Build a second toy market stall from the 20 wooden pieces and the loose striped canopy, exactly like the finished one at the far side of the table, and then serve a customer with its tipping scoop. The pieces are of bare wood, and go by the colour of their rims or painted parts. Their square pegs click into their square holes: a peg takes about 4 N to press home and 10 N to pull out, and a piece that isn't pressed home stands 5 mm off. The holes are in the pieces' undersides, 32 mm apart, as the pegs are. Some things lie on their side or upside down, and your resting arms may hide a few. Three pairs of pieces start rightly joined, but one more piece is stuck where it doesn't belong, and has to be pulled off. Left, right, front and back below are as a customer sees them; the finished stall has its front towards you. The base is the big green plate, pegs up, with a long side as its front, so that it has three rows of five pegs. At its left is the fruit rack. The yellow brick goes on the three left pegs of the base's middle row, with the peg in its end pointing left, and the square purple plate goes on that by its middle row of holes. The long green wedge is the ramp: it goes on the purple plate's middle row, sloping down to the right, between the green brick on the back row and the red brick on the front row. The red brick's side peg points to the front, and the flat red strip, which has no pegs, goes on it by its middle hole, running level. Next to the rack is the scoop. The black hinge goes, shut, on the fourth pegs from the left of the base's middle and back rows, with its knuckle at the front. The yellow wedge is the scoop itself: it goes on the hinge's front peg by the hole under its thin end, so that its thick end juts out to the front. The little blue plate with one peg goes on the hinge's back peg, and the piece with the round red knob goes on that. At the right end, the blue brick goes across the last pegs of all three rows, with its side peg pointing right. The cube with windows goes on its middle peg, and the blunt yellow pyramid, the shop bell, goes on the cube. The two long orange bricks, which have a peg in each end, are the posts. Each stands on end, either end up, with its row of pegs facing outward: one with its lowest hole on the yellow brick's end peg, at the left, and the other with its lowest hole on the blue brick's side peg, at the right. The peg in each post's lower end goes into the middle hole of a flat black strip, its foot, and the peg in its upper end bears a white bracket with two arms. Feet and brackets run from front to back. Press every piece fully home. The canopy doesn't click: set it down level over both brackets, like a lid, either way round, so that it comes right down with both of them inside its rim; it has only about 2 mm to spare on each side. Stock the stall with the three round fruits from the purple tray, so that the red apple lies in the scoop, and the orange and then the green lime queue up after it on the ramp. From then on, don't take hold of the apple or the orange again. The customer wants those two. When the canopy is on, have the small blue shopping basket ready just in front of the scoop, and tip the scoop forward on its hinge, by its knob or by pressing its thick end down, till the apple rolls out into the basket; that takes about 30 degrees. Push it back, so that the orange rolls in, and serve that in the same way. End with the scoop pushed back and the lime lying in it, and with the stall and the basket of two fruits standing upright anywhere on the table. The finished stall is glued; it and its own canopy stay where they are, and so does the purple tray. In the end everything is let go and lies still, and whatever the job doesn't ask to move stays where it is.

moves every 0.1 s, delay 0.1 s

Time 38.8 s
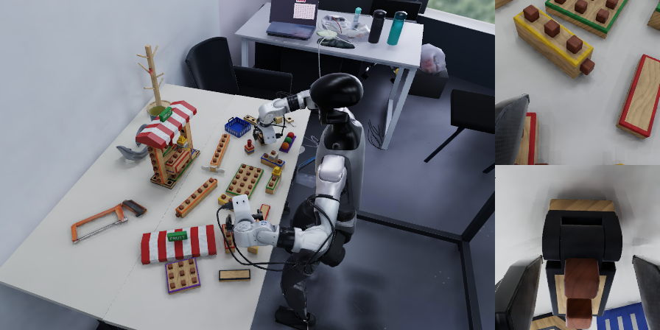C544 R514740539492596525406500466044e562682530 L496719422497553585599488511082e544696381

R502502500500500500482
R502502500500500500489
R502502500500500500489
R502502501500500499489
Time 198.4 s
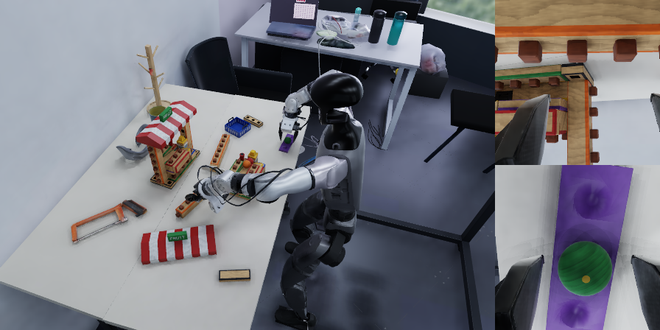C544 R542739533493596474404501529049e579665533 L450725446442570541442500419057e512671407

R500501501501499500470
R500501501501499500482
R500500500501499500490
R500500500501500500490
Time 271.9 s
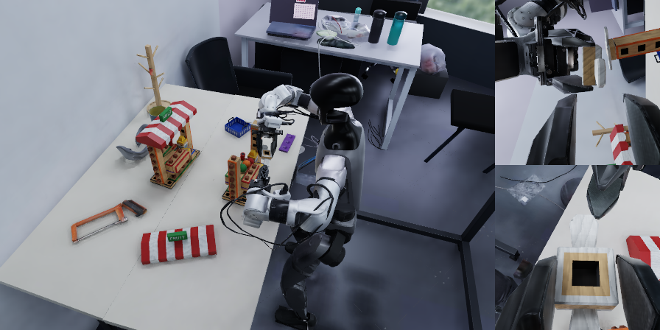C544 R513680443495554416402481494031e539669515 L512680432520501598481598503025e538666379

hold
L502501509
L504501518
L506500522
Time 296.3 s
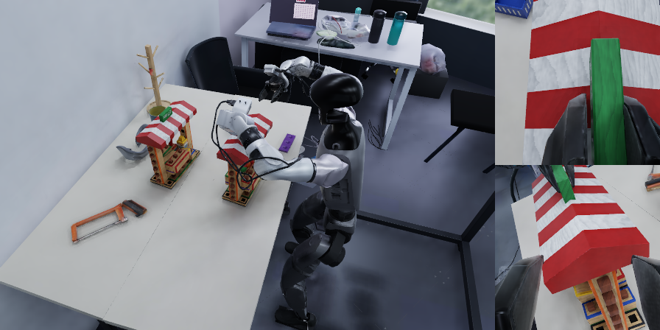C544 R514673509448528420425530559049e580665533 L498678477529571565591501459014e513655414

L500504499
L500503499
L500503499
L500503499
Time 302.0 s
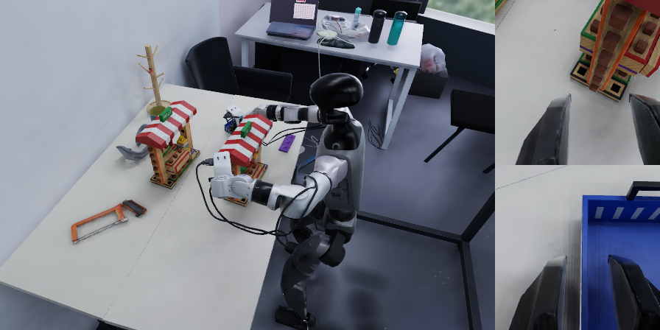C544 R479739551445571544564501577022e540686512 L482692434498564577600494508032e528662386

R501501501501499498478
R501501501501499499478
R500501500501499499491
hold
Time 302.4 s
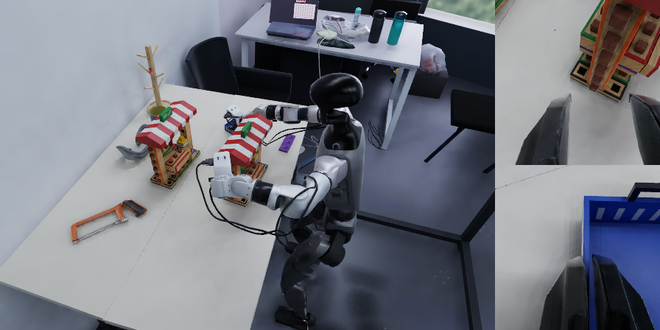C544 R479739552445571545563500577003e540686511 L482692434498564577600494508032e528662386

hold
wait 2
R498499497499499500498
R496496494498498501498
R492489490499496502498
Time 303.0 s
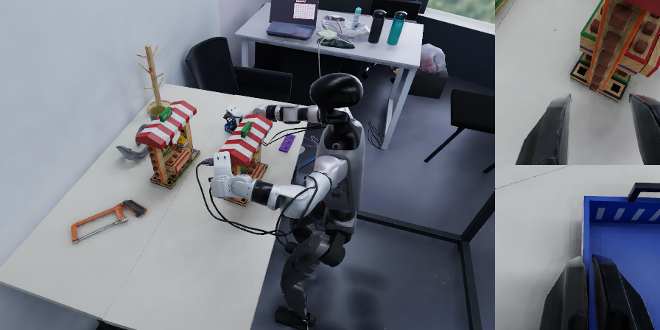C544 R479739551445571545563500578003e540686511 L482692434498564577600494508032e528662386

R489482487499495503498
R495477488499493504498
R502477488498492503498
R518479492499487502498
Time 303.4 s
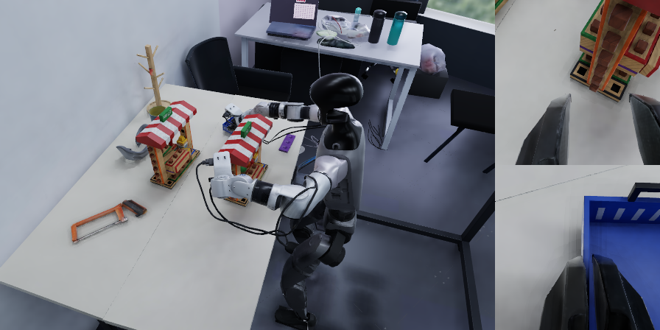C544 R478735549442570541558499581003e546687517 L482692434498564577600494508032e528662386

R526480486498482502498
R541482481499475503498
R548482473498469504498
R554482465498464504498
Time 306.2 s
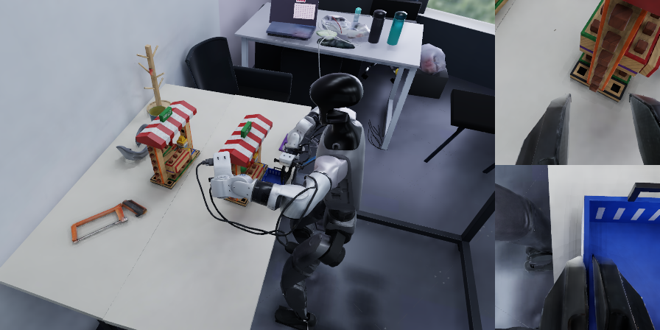C544 R532737467475572435407502538003e574696527 L482692434498564577600494508032e528662386

R497502501
R500501502
R500501502
R501501502
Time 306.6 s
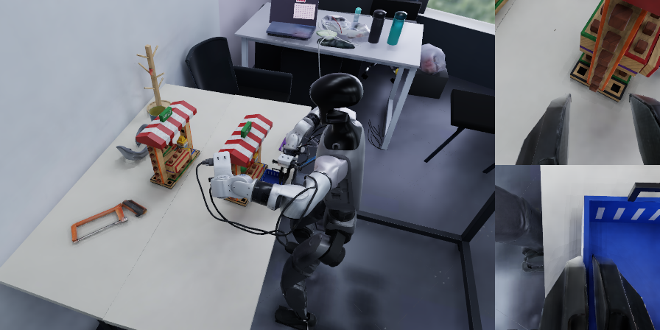C544 R531738467475572435407501537003e573697527 L482692434498564577600494508032e528662386

R501501502
R500501502
R500501502
hold
hold
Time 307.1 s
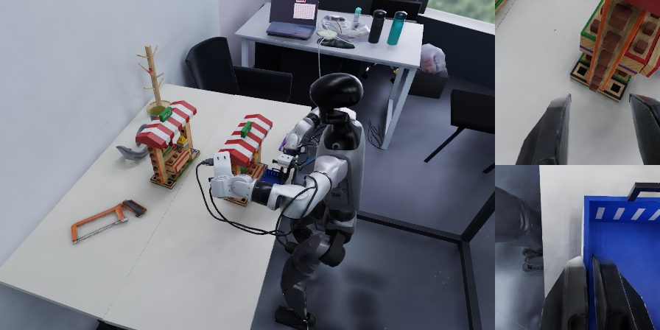C544 R531738467474571435408502538003e573697527 L482692434498564577600494508032e528662386

hold
hold
R501501501500500500519
R501501501500500500519
R499498498499499501513
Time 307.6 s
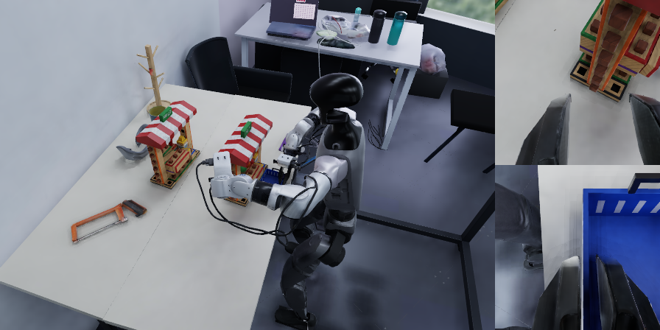C544 R531739468475573436408503539013e574697527 L482692434498564577600494508032e528662386

R498496496
R499497497
R499498497
R499498498
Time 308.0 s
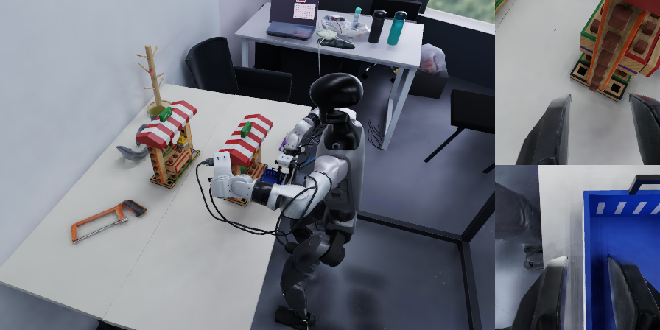C544 R531739468475572436408503539020e574697527 L482692434498564577600494508032e528662386

hold
hold
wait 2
R502491504
R503482508
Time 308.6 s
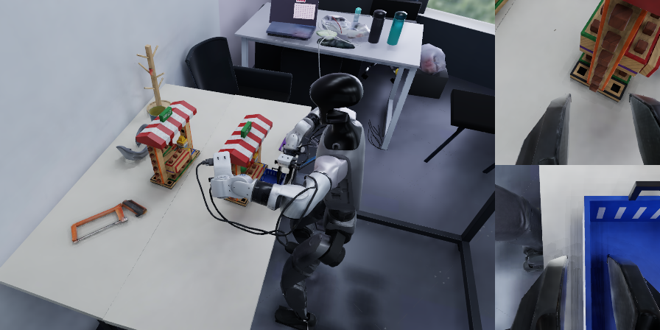C544 R531738467475572435408502538020e573697527 L482692434498564577600494508032e528662386

R502476509504495505500
R498475508508489510500
R494474508515481517540
R491474509520477522540
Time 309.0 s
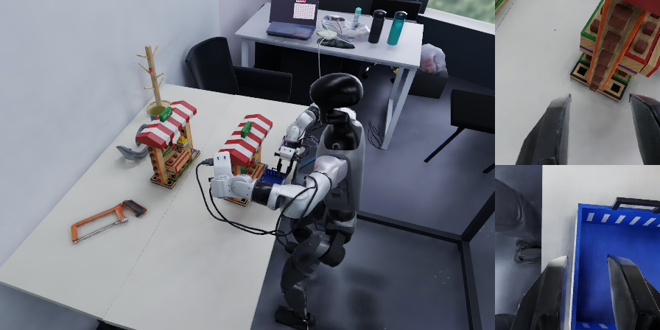C544 R530730470474574438405491530027e572691530 L482692434498564577600494508032e528662386

R490476508522474524535
R490479507522473524516
R489482507523473524506
R488483506523473524500
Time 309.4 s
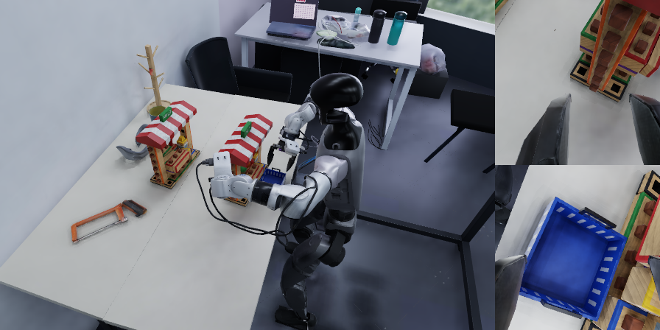C544 R526721473469580448409460493069e567681532 L482692434498564577600494508032e528662386

R487485505523474525500
R486487505523474525500
R484490504523473525500
R482491504523473525500
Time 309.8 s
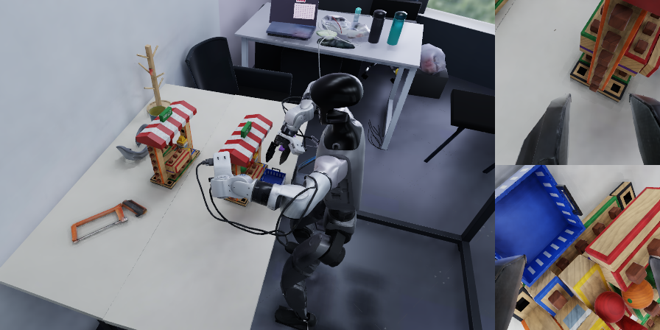C544 R521715474460582458433443452070e564675532 L482692434498564577600494508032e528662386

R479494505523474526500
R478495504523474526500
R477498504522476524500
R477499502520478522500
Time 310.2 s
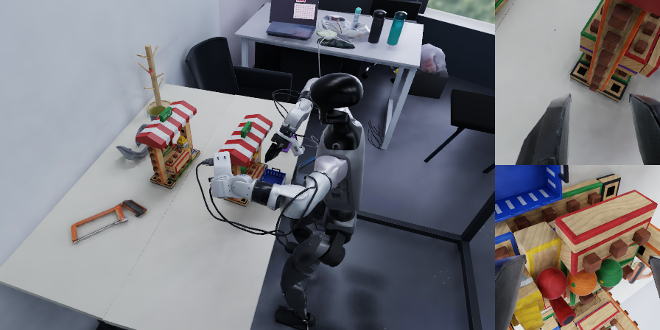C544 R515712474449578463473445421070e562672531 L482692434498564577600494508032e528662386

R480505500514485516500
R481511499509491511500
R487508500504496506500e494512497
R491504503502500503500
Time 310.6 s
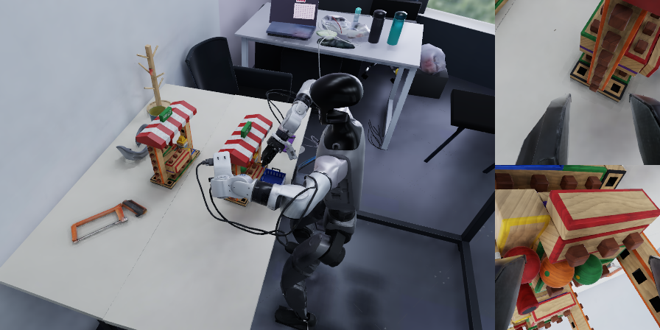C544 R510714473443574465498456410070e559673530 L482692434498564577600494508032e528662386

R494498503
R494496502
R495498502
R495498502
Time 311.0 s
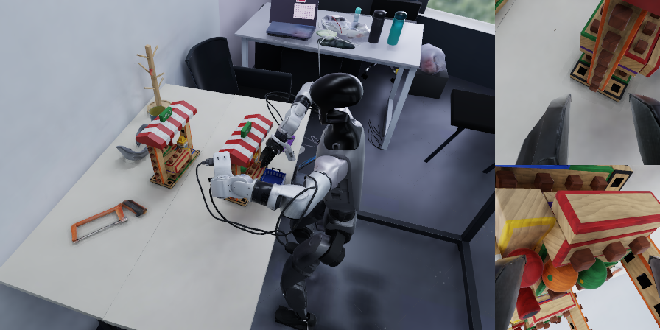C544 R509715473442574465499457410070e558675529 L482692434498564577600494508032e528662386

R496498502
R498499501
hold
hold
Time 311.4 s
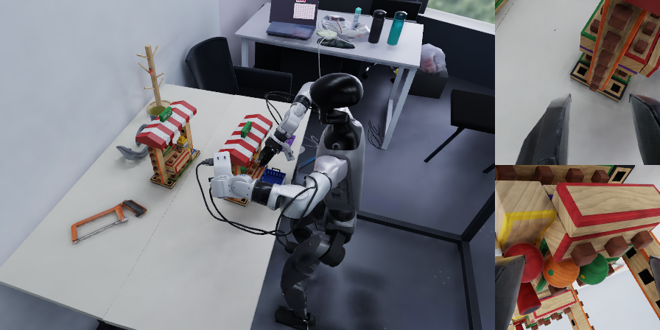C544 R508715473441573466499457410070e558675529 L482692434498564577600494508032e528662386

hold
hold
R501502499
R501505499
R501509499
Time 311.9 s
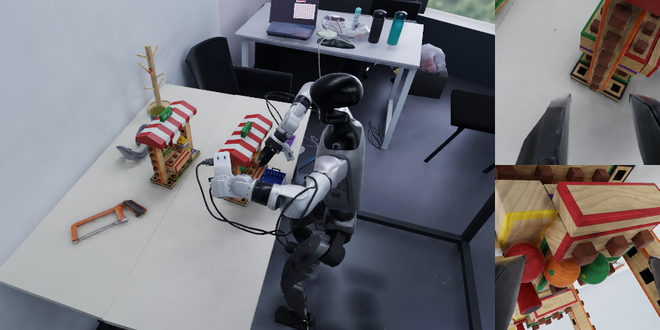C544 R508715473441573466498457410070e558676529 L482692434498564577600494508032e528662386

R502512499
R505512498
R508512496
R510512495
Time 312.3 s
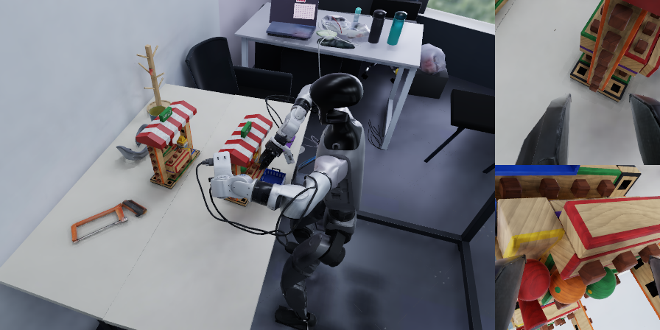C544 R509719473441573466498457410070e558678529 L482692434498564577600494508032e528662386

R511513494
R510513496
R508512497
R505508498
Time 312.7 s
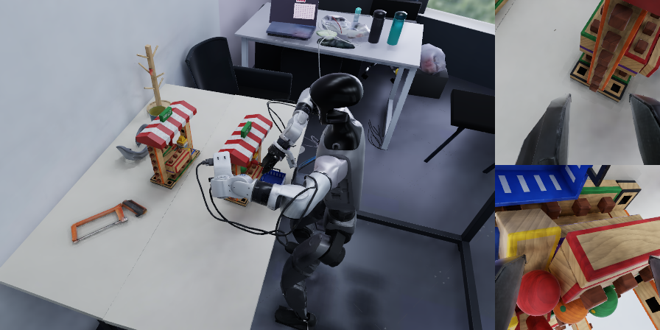C544 R511722472440573466498456410070e559681529 L482692434498564577600494508032e528662386

R504505499
R503503499
R503503499
R503503499
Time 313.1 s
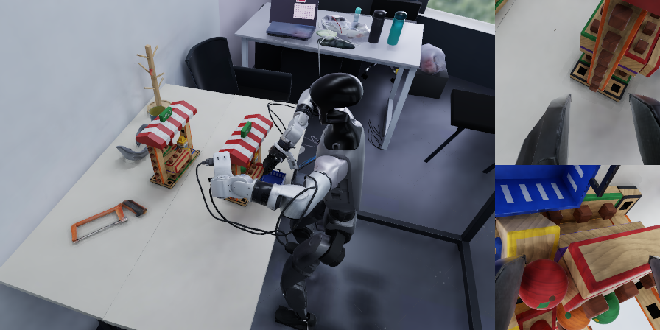C544 R512723472440573466499457410070e559682529 L482692434498564577600494508032e528662386

R503502499
R503502499
R503502500
R505500503
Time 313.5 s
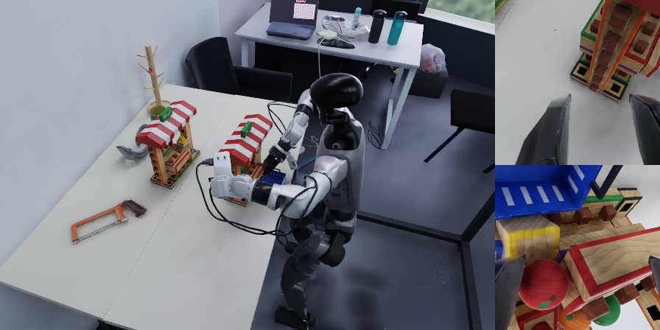C544 R512724471441573466499457410070e559682529 L482692434498564577600494508032e528662386

R508497506
R506497505e510500504
R503497500e506502502
R499496498
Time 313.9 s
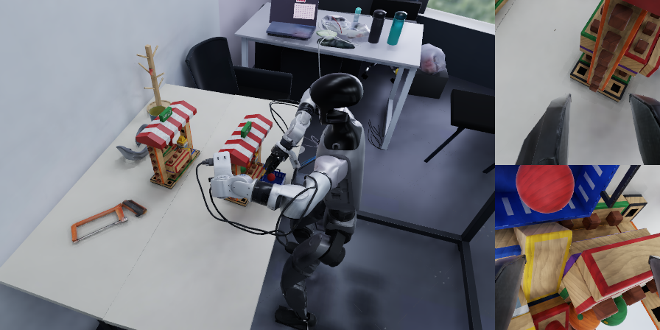C544 R515724473442574466498457410070e562682530 L482692434498564577600494508032e528662386

R497496499
R498497499
R498497499
R498497500
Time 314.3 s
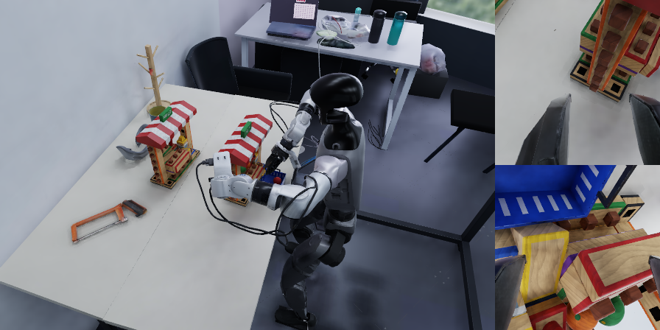C544 R514724473442574466498457410070e562682530 L482692434498564577600494508032e528662386

R499498500
hold
hold
hold
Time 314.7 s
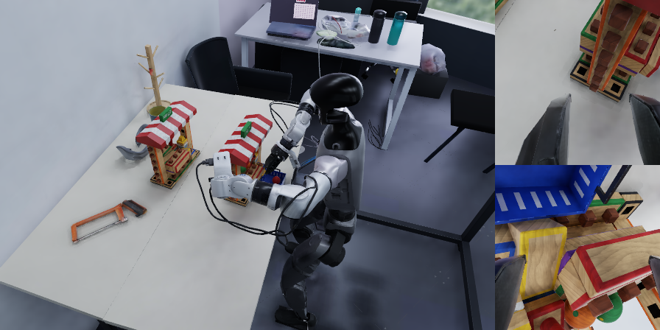C544 R514723473441573466499457410070e562682530 L482692434498564577600494508032e528662386

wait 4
R502502498
R504503495
R507509493
R511514493
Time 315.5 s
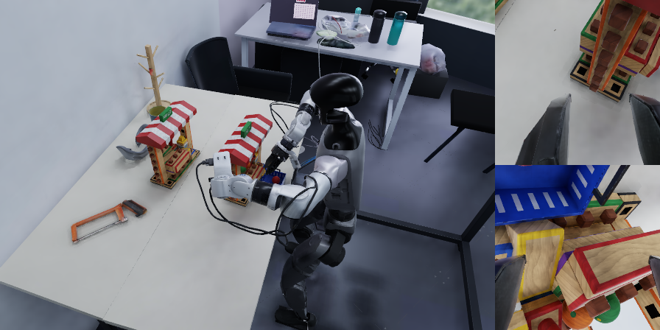C544 R515724472441573466499457410070e562683530 L482692434498564577600494508032e528662386

R508515494
R504512494
R498508497
R495505503
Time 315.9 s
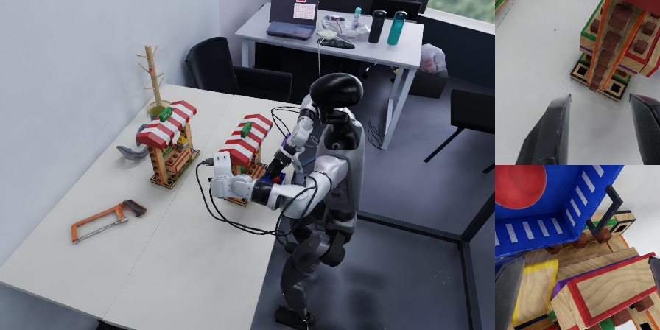C544 R517727469441573465500456410070e562687528 L482692434498564577600494508032e528662386

R494503504
R494501503
R494494503
R494487504
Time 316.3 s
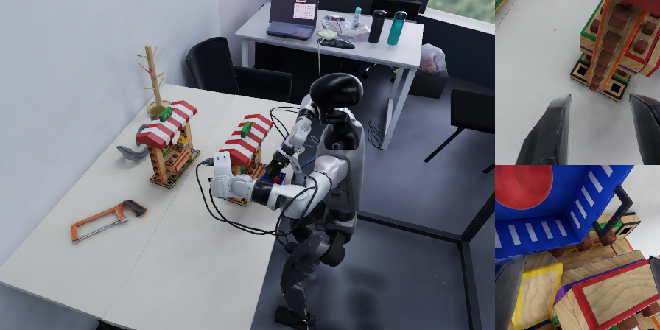C544 R516728470442574465500457410070e561687528 L482692434498564577600494508032e528662386

R493483504
R493482503
R493485503
R494486503e500496501
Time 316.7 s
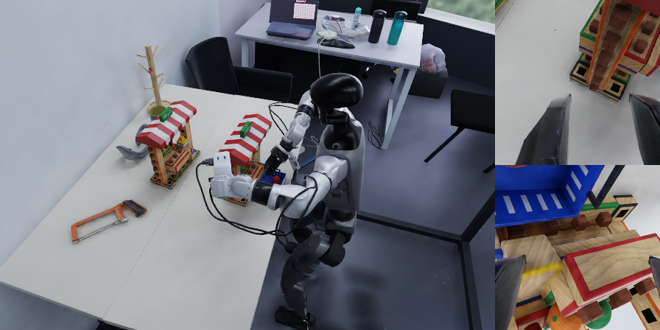C544 R513723471441573466499457410070e560683529 L482692434498564577600494508032e528662386

R495492502e501499501
R495495502
R496499503
R497499502
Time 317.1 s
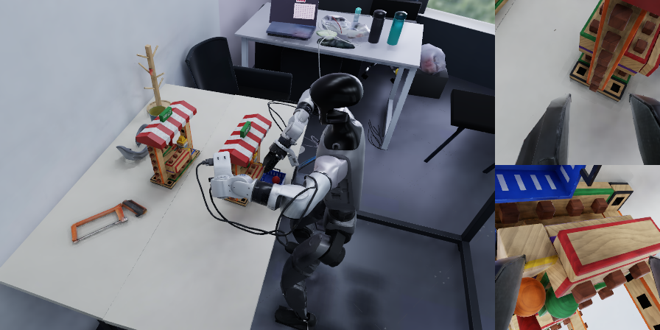C544 R512720471441573465500457410070e560682529 L482692434498564577600494508032e528662386

R497500502
R497499502
R497500502
R497500502
R498500502
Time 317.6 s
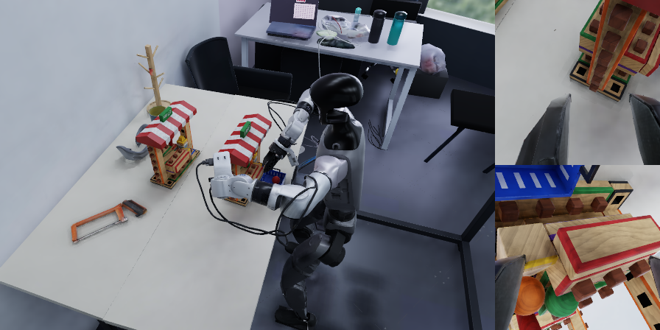C544 R512720471441573465500457410070e560682529 L482692434498564577600494508032e528662386

hold
hold
hold
R503496500500500499500
R505492499500499499500
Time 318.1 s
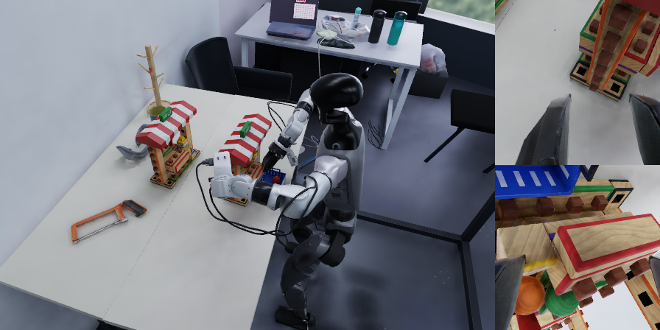C544 R512720472441573465499456410070e560682529 L482692434498564577600494508032e528662386

R498487502
R490484503
R490492502
R493500501
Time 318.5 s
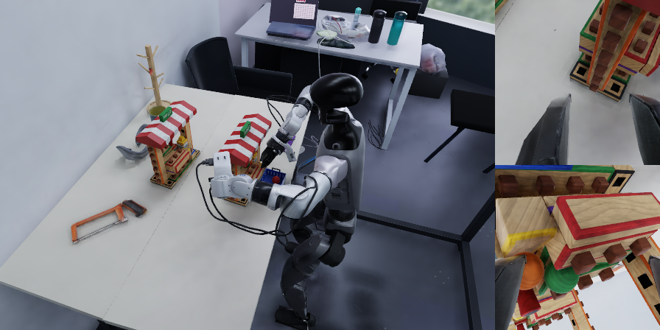C544 R509715473441573466499457410070e559679530 L482692434498564577600494508032e528662386

R498504499
R500503498
R502507496
R503511496
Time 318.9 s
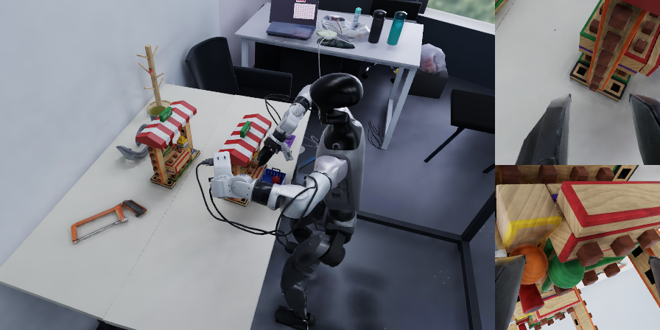C544 R507716474441573466498457410070e559678529 L482692434498564577600494508032e528662386

R506513495
R509512494
R511512493
R514515492
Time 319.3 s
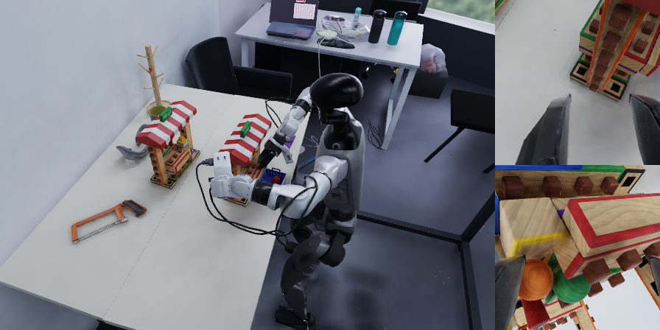C544 R508719474441573466498457410070e559681529 L482692434498564577600494508032e528662386

R512514493
R510512494
R507508495
R506505496
